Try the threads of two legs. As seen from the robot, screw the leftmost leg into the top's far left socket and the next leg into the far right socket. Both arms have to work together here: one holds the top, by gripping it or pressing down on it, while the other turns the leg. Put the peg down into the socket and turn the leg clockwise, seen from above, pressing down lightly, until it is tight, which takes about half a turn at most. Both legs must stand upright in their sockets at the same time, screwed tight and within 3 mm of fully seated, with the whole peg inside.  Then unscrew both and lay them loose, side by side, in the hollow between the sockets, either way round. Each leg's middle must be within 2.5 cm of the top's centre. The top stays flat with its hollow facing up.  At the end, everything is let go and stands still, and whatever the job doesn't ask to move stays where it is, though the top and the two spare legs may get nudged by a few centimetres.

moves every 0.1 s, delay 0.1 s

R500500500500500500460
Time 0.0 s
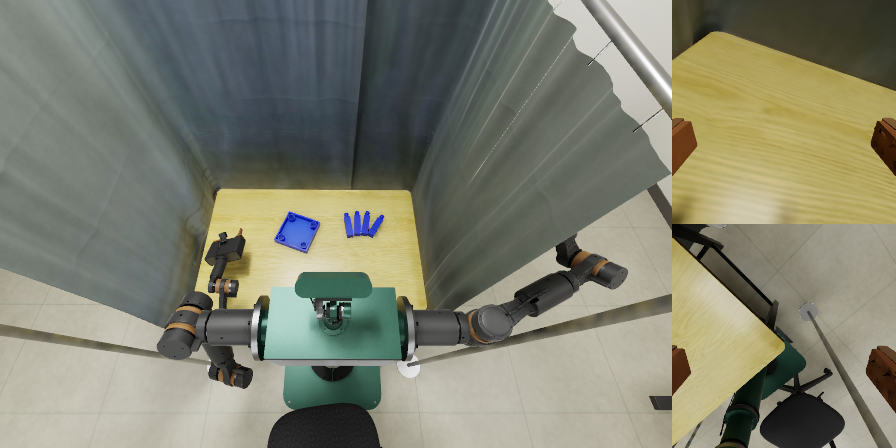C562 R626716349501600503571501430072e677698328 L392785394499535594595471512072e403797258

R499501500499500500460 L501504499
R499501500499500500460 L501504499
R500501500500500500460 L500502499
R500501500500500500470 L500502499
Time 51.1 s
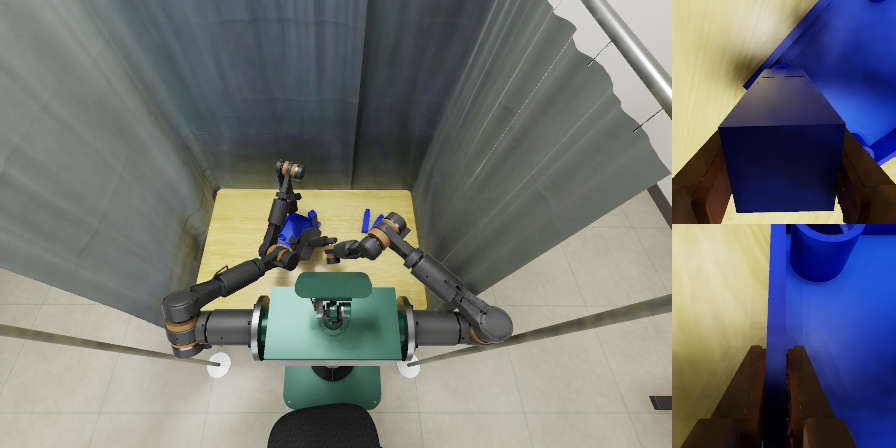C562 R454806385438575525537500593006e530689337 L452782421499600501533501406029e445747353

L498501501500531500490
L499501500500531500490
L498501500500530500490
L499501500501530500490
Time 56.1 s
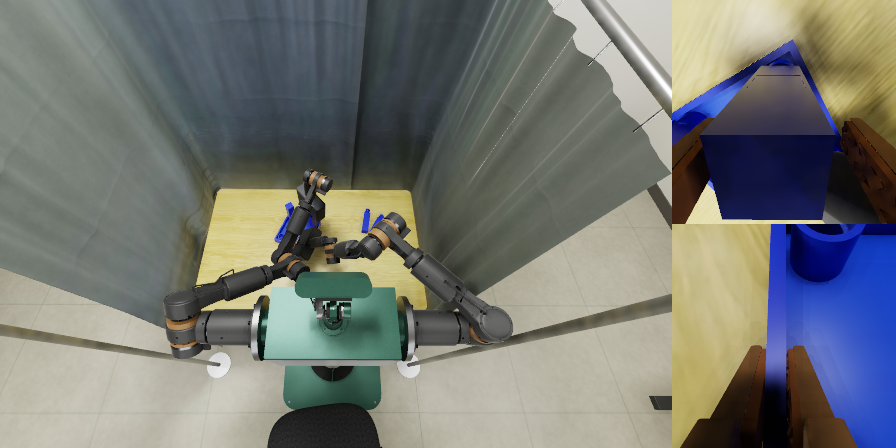C562 R454806385439575525537500593006e530689337 L478782411500600500563500422046e458745345

L499500501500500501485
L500501500500511500485
L500501500500522500485
L499502501500527500486
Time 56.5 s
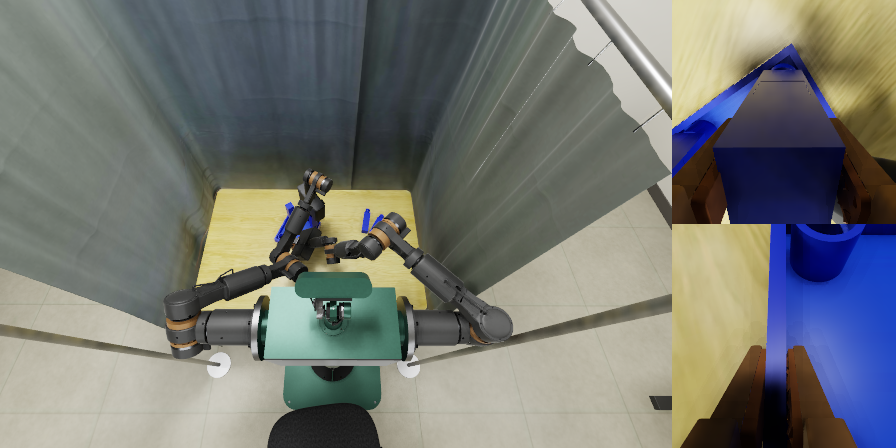C562 R454806385439575525537500593006e530689337 L478782411500600501553501415029e456746346

L499502500500530500493
L499502500500530500493
L499502501500530500493
L500502500500530500490
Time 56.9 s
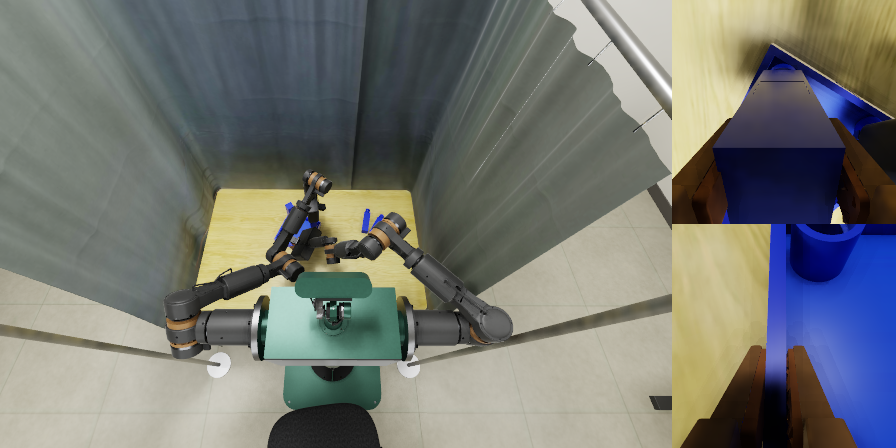C562 R454806385439575525537500593006e530689337 L478783411500600500508500400029e452748348

L499502500500530500490
L499501501501530500490e484504509
L499501501501531500490e484504509
L498501501500531501490
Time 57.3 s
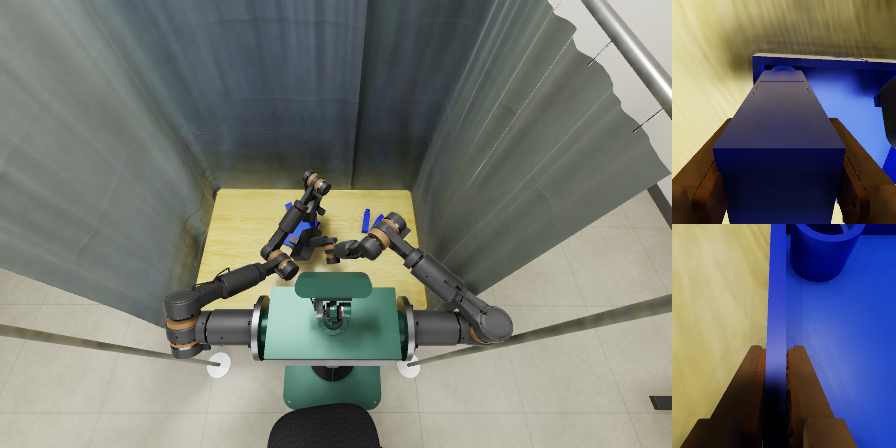C562 R454806385439575525537500593006e530689337 L478783411500600501461500408029e446750351

L499500500500530501490
L499500500500530500490
L500500501500530500490
L499500501500530500490
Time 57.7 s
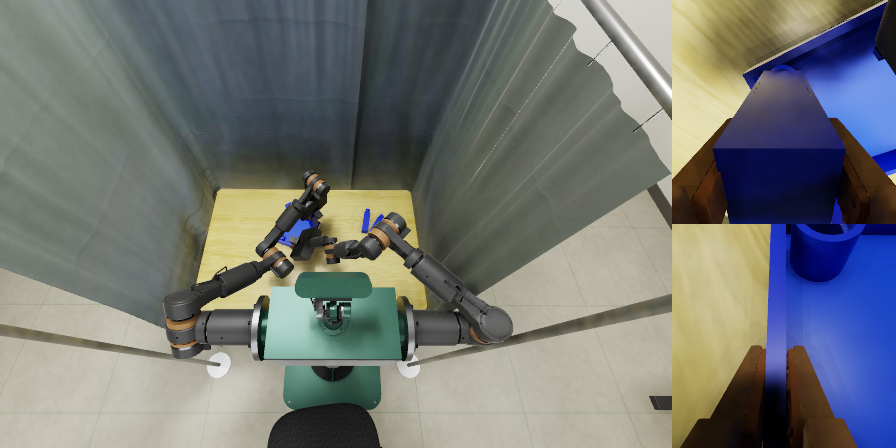C562 R454806385439575525537500593006e530689337 L478784411499600500423500436029e442750354

L499500500500530500490
L499500500500530500490
L499500501500530500490
L499500501501530500490
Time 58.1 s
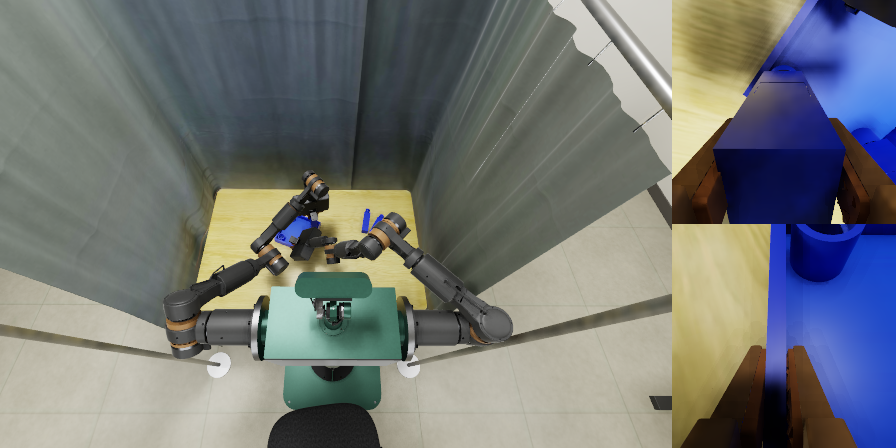C562 R454806385439575525537500593006e530689337 L478784411499600500402500479029e437749357

L499500501501530500490
L499500500500523501490
L500500500500520501490
L500500500500519500490
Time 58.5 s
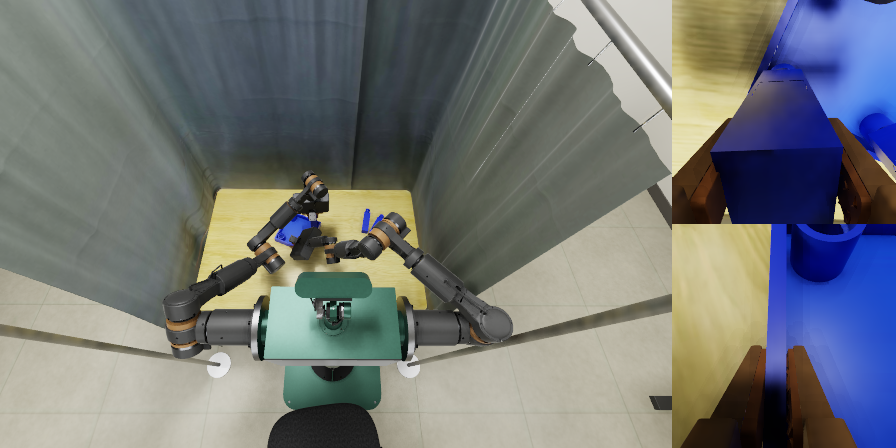C562 R454805386439575525539501592006e530689337 L478783411500600501400500493030e434749359

L500500500500519500490e494497504
L500500500500509500522
L500500500500500500521
L500499500500488500512
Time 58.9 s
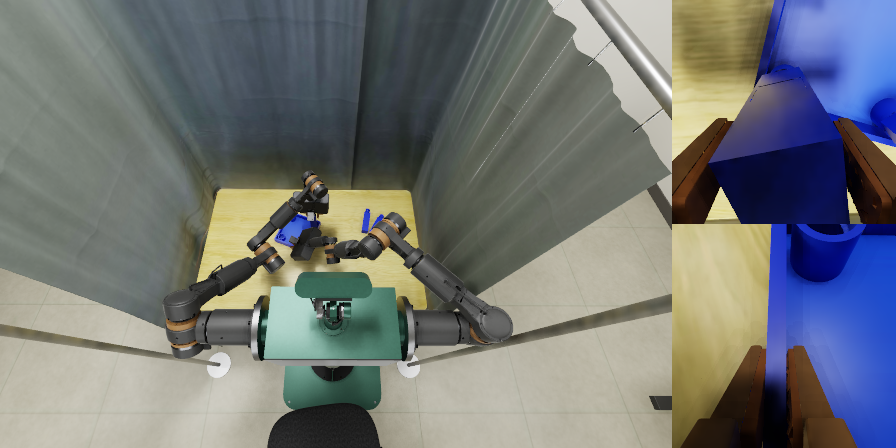C562 R454805385439575525536499593006e530689337 L478783412500600502400500503043e434749359

L500499500500496500500
L500484500
L500470500
L491466510501490499500
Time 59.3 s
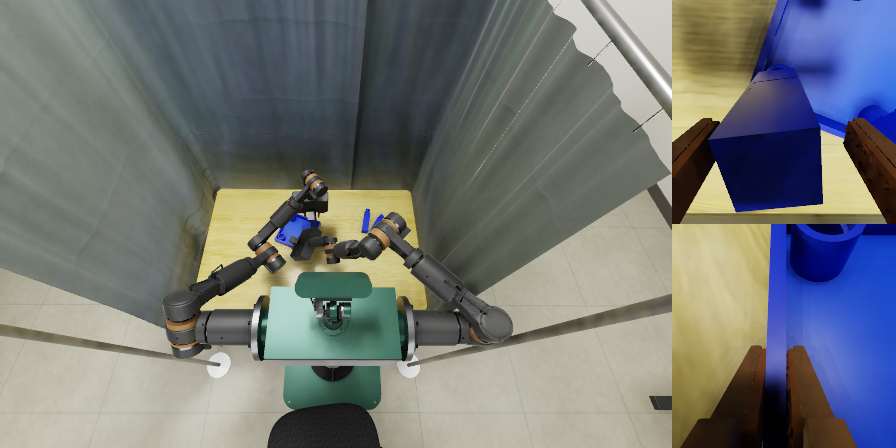C562 R454806385439575525537500593006e530689337 L477780411499600501400499498050e435747359

L481468518503481498500
L466479518502474499500
L455490515500468500500
L453505514499470500500
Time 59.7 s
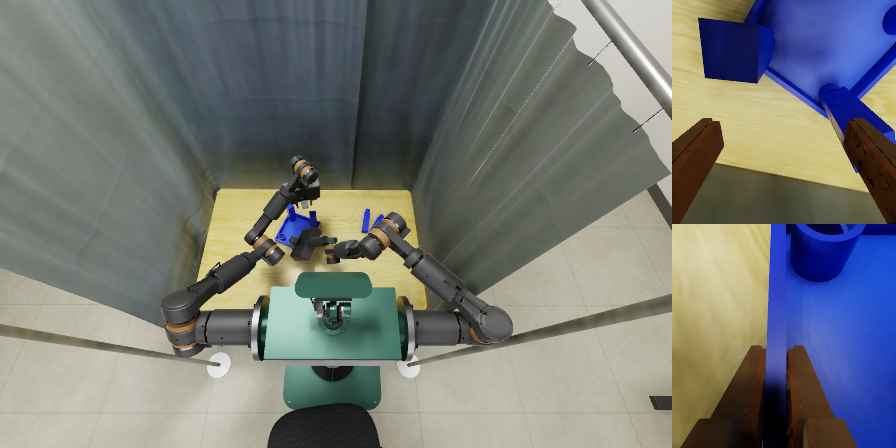C562 R454806385439575525537500593006e530689337 L467768417500600503405501469050e432742362

L456518512498473500500
L475513506498484500500
L494503501499496500500
hold
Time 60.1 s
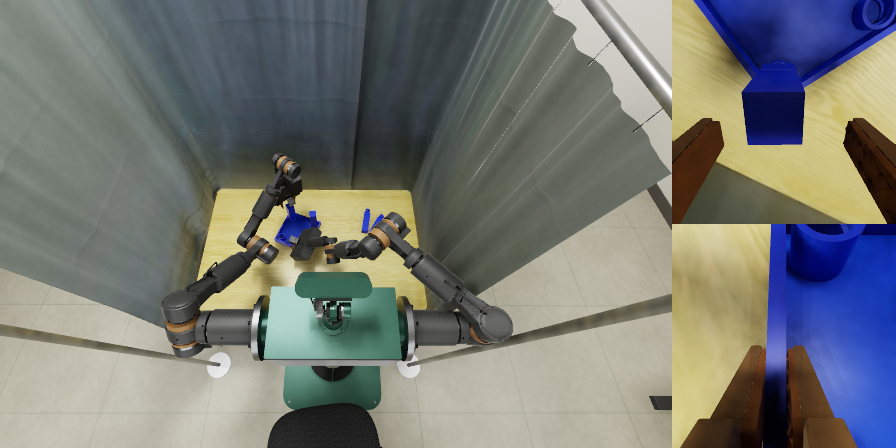C562 R454806385439575525537500593006e530689337 L452773421499600500418500443050e426746363

hold
hold
hold
L502510503
L503519505500500500500
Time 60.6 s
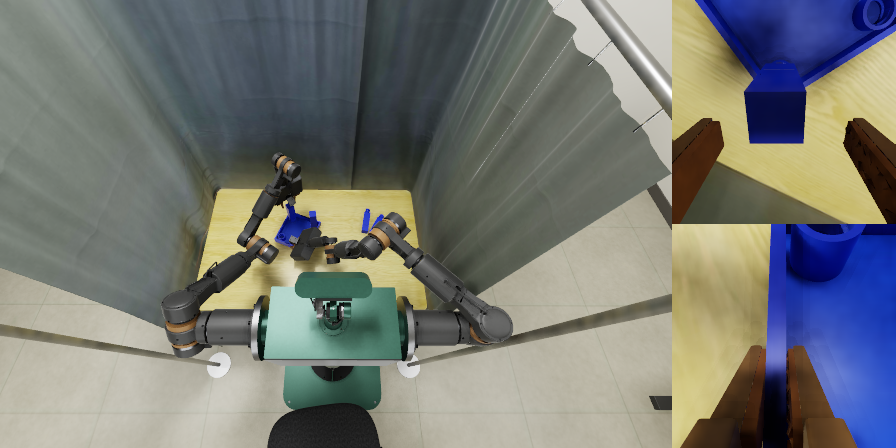C562 R454806385439575525537500593006e530689337 L452773421500600501418500443050e426746363

L501521502
L499522500
L499516500500500500493
L500508499500500500493
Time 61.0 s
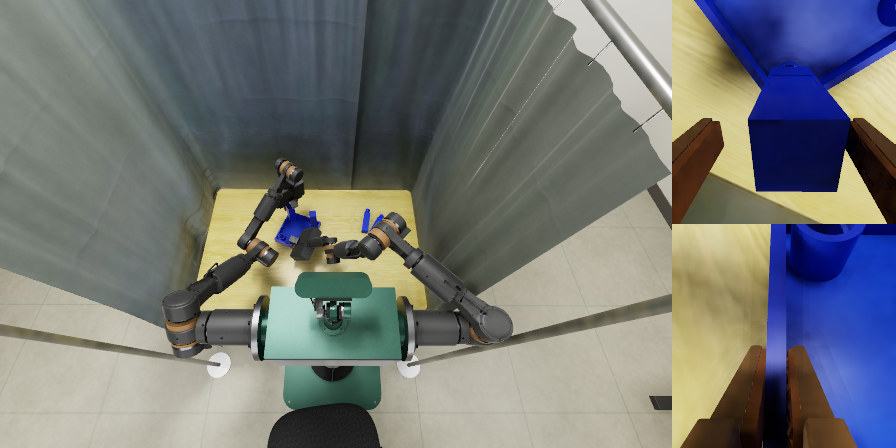C562 R454806385439575525537500593006e530689337 L453781422500600501418500443048e425749362

L500503499500499500485
L500501500500499501485
L500500500500488500485
L500499500500476500485
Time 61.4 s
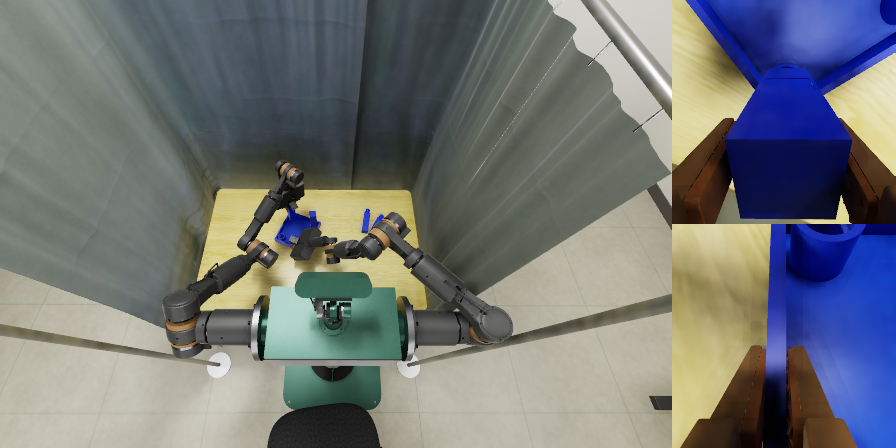C562 R454806385439575525537500593006e530689337 L453783422499600501420500440031e426750361

L501499500500470500486
L501500500500466499493
L501500499500465499493
L502500499500465500493
